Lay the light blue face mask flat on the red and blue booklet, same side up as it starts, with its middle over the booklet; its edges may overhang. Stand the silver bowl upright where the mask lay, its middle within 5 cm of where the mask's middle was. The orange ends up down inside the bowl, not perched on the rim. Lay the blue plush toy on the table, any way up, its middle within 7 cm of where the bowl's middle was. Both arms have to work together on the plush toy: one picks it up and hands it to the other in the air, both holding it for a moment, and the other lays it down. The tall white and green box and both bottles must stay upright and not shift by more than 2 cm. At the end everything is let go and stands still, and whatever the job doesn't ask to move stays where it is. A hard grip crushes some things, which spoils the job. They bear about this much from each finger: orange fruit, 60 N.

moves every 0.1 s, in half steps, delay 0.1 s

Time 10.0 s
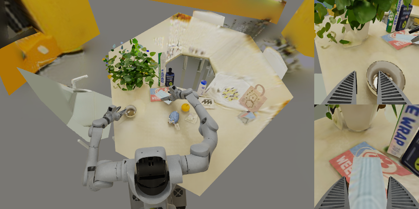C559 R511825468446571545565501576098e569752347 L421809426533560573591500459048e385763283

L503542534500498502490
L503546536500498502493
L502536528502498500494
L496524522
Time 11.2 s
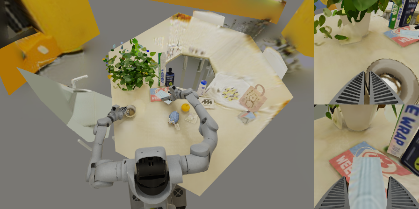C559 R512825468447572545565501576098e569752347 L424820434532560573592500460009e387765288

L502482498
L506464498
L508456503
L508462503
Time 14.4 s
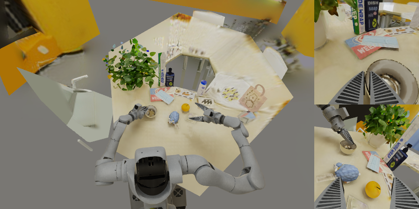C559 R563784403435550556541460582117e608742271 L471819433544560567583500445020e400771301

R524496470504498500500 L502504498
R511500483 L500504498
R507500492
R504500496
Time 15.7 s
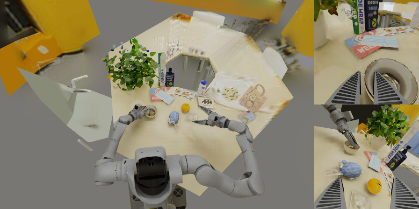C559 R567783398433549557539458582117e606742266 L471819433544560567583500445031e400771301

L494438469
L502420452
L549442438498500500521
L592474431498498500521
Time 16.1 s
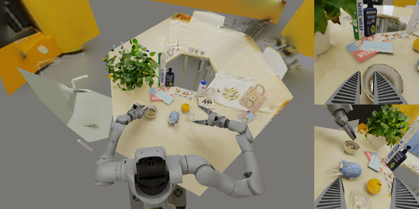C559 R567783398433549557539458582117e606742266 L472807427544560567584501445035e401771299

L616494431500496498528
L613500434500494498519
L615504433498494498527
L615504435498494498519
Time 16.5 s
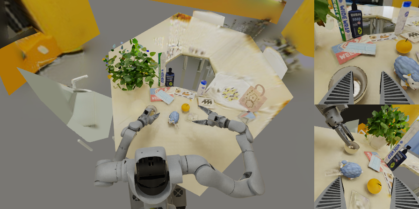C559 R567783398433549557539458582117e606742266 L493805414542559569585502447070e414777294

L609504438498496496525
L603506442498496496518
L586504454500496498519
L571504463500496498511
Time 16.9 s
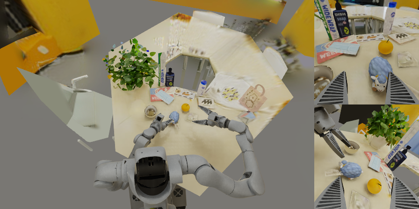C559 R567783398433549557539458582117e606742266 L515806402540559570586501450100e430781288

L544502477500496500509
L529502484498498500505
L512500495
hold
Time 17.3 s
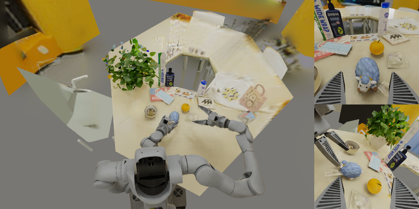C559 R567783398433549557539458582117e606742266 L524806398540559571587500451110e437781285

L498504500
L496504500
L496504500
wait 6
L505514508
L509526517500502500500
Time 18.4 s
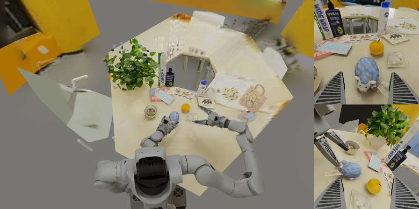C559 R567783398433549557539458582117e606742266 L524807398539559570587500451110e438781285

L518536531502504498494
L525542540502504498494
L525544540502502498492
L527538536
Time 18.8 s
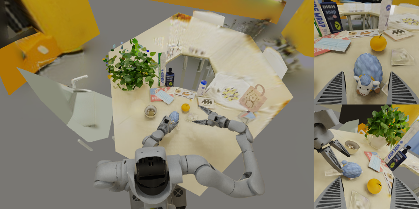C559 R567783398433549557539458582117e606742266 L526817403539560570587501450104e437780287

L522524528
L519512519
L513500511
L512494507
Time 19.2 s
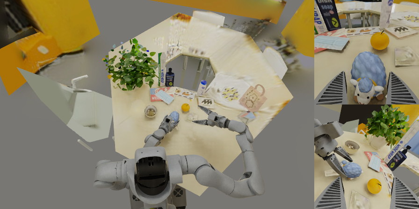C559 R567783398433549557539458582117e606742266 L528823407539560570587501450101e438780290

L510490505500500498460
L508490503500502498460
L506494502500502498460
L504494502502500498460
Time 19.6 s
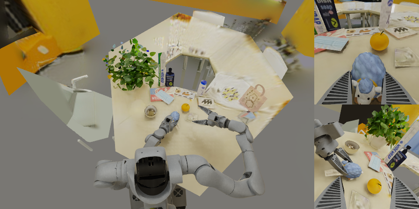C559 R567783398433549557539458582117e606742266 L529822408540560570587501450075e438780290

L504494502502500498460
L504496500500500498460
hold
hold
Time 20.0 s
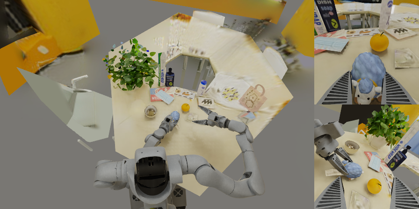C559 R567783398433549557539458582117e606742266 L529822408540559570587500450075e438780290

hold
hold
L500482500
L500464500
L488444499504506502490
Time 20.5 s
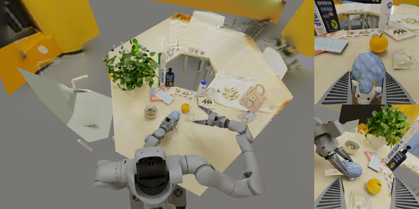C559 R567783398433549557539458582117e606742266 L529820408541559570587500450075e437780291

L476430498506512504490
R482502503500492498500 L456442499515526513490
R463504505500486498500 L448458498523538518490
R427506512502472496500 L434472497524544522490
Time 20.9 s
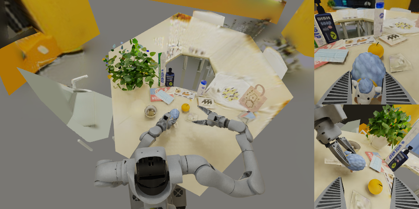C559 R565784397432549554537459583117e607742269 L525808406548556567579506439075e428779296

R402506519504464494500 L428468500527544520490
R384502525507456492500 L423466504529542520490
R375500529507452492500 L426470500527544520490
R385492537511452493500 L432472499525542520490
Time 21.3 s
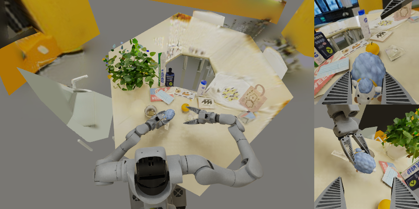C559 R544790397421551534513459590117e610741284 L513802404561552559555526420074e398769303

R396480546513456491500e475528639 L434472499525540520490
R410468551515462493500e453560621 L448478498519534515490
R406470549512464495500e441564616 L454484500515526513490
R426468545512474499500e455536593 L468490502511516509490
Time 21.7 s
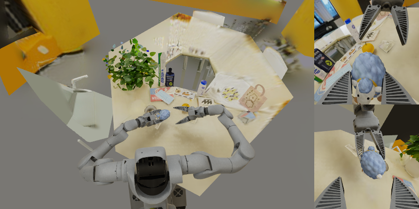C559 R526794399417554512486458590117e608743304 L503797403570552549529542414074e380754305

R455464541512486501500 L480494502508510505490
R485484519506496498500 L490498503504506502490
R495494508 L494498504
R500500504 L498498504
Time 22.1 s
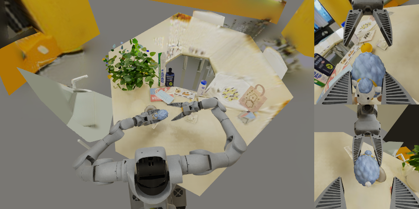C559 R517789404416554507478454586117e602747315 L499796403572552547522547414074e376749304

R502502504
R502502504
hold
hold
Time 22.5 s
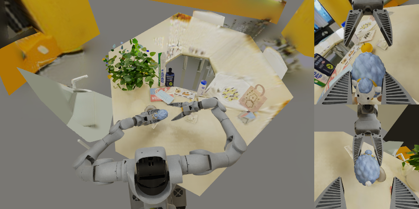C559 R518790404416554508478454586117e602747315 L499796403572552547522547414074e376749305

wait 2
R488508501500500500495
R478514500500500500495
R462522499500498502490
R454528500500498502493e493504510
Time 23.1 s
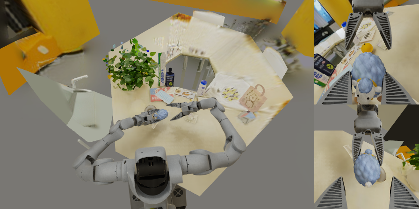C559 R515792404417555508478454586110e601748316 L499796404572552547522547415074e376749305

R452526502500500502491e495500510
R461516507502500500495
R472514504500500500495
R476510500
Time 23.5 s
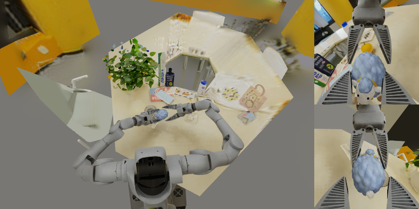C559 R507797405416554507478454586098e600749317 L499796403572552547522547415074e376749305

R488504499
R494502498e504494500
R496500500500500500460
R498494502502500502460
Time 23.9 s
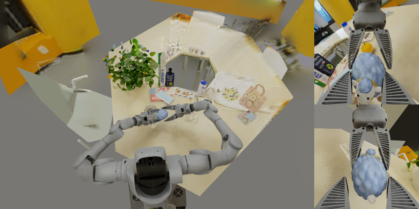C559 R505799405417555507478454586087e599750318 L499796403572552547522547414074e376749305

R498494500500500502460
R498498496500498502460
R498498496500500502460
R498498496500500500460
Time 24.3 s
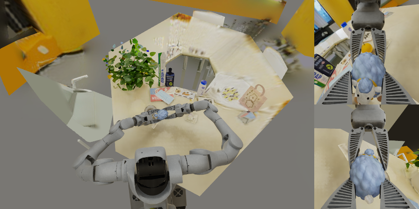C559 R505798405416554508478454586061e599750318 L499796403572552546521547414074e376749305

hold
hold
hold
hold
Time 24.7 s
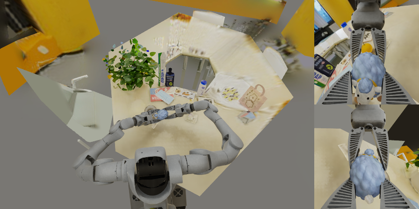C559 R505798405416554508478454586060e600749318 L500796403572552546521547414074e376749305

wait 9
L498500502500498500528
L498500502500498500528
L498502502500498500526
L498502500500500500505
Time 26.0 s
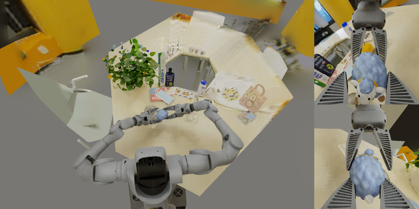C559 R505798405416554508478454586060e600749318 L499796403572552547522547415097e376749305

hold
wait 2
L489492491
L475482482
L455470462
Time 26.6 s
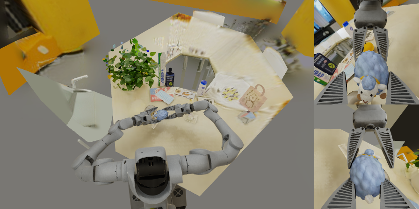C559 R505798405416554508478454586060e600749318 L497795404571552548522548415100e374747302

L436462449
R479502506496506502490 L410476443490488493500
R461504511490512501490 L396494440483476485500
R422510520482526503490e492510503 L391518435479470480500
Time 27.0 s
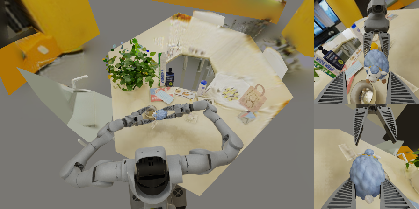C559 R503798405416554509480455587060e599750318 L480784399570549553530547417100e367738288

R393512530476536504490e479522506 L393530434478468476500
R375510535474540504490 L393532436476466474500
R365506538472542504490 L390524441476464474500
R359506535470544504490 L388514447478464474500
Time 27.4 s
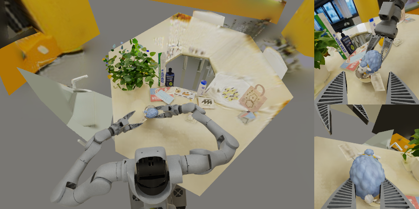C559 R482802411419555520504472596060e593755320 L456784391563545564555532423100e367733259

R357502537472544504490 L385510451480462474500
R361502534474540504490 L389510457482464475500
R365500532473538506490e341554534 L395508462484466477500
R396510524480530504490e362540516 L410508471485472481500
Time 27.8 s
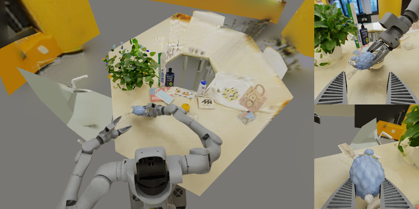C559 R456805418426559532534492594060e573766327 L433783384553543573577513437100e376733237

R424522518484524503490 L428508474487476485500
R457540515492514501490 L451506482491484489500
R473554508 L471504488494490494500
R490562505 L488502493496496496500
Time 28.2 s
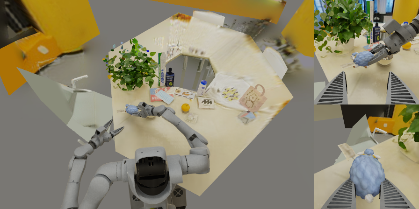C559 R443810421429561536546501589060e554771328 L420784380546544577585502448100e382732229

R496562506 L496504496
R500550506 L500504498
R500538506
R502520506
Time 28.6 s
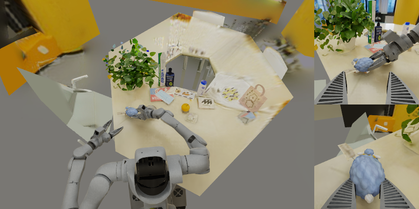C559 R441821421429561536546501589060e553773325 L418784379545544577586501449100e383731228

R502508504
R502502504500500498531
R502504504500500498531
R502504504500500498528
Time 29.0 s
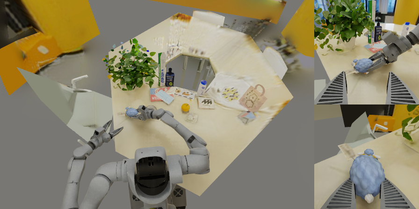C559 R441822421429561536546502589073e552773325 L418784379546544577586500449100e383731228

R502502504502500498505
R502500504
hold
hold
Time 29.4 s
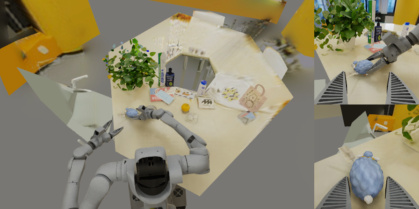C559 R441823421429561536546501589089e553773325 L418784379546544577586500449100e383732228

hold
R510486497
R519470491
R542444481
R556430470
R586436474498506500500
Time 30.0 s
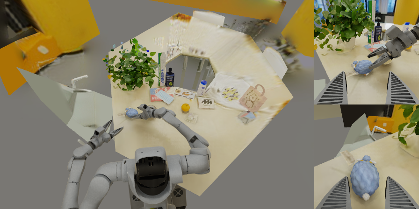C559 R446813420429560537546500589089e557772324 L418784379546544577586500449100e383732229

R610450480496512500500
R625474488496514498500
R629490494498516498500
R631502494496516498500
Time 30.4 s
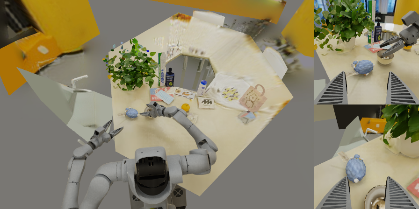C559 R468802420433560543554500584089e569771319 L418784379546544577586500449100e383732229

R629508490494516498500
R629512492496518500500
R629514492496518500500
R625516490496518500500
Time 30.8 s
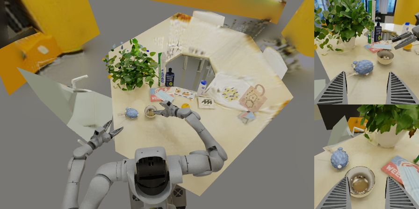C559 R496800422439560552565500576089e580770309 L418784379546544577586500449100e383732229

R625514492496518500500
R623518491496516500500
R623518493496518500500
R625524494496518500505
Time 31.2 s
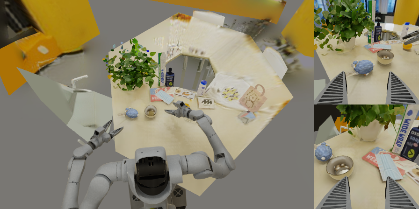C559 R522800423447561560575499567089e587767298 L418784379546544577586500449100e383732229

R625526494496516500505
R621530497496516500509
R618532499496516500507
R596528497496514500508
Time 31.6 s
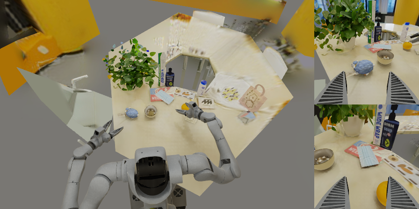C559 R547803424455561565582500557097e591765289 L418784379546544577586500449100e383732229

R578524498498510500505
R550516498498506500505
R536514499498506500500
R518508497
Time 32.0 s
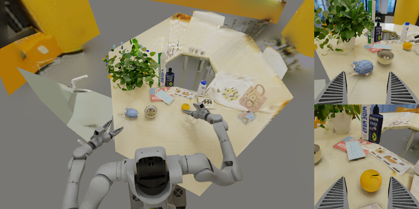C559 R560806425459562567586501552103e592764286 L418784379546544577586500449100e383732229

R508504497
R502502498
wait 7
R499512508
R499524516
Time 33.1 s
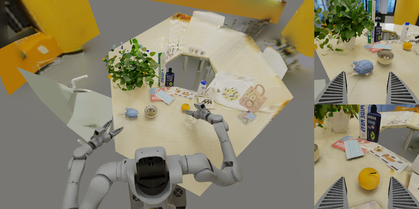C559 R562808424460562567586501551104e592764286 L418784379546544577586500449100e383732229

R492536529500500500495
R487542539502500500495
R485540539502500500490
R487534537502502500490
